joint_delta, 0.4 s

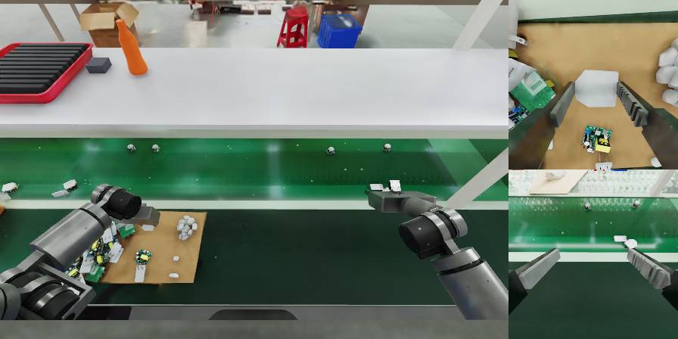R joints 110 -90 70 84 -10 -58 -157, 534 -420 216, 73 0 -68, 0 -100 0, 77. L joints -110 -93 112 -57 -1 65 -18, 503 394 54, 21 -2 -98, -6 -100 1, 45. Torso joints 80. Base. Camera 82 -2 881, 64 0 -77, 0 -100 0

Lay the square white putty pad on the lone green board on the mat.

L516503498466504518500497 B500500500
